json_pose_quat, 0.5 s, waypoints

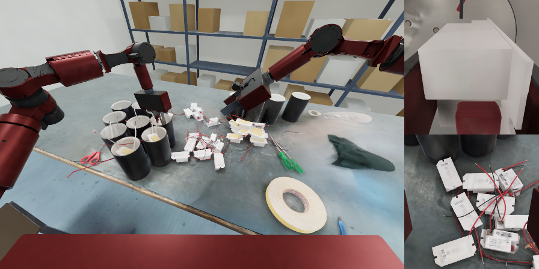R 528 -89 295, 19 67 -72, 96 -27 0, 61. L 627 198 151, -9 -15 -98, -46 -87 18, 27. Base. Head 0 42. Camera 92 1 548, 74 0 -67, 0 -100 1
{"right": {"position": [0.528, -0.089, 0.295], "rotation": [0.227, -0.738, -0.561, -0.300], "gripper": 0.061}, "left": {"position": [0.627, 0.198, 0.151], "rotation": [0.085, 0.966, -0.242, -0.024], "gripper": 0.027}, "base": [0.000, 0.000, 0.000], "head": [0.000, 0.733]}

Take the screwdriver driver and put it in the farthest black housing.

{"right": {"gripper": 0.062}, "left": {"position": [0.626, 0.200, 0.150], "rotation": [0.087, 0.966, -0.241, -0.024], "gripper": 0.039}, "head": [0.000, 0.731]}
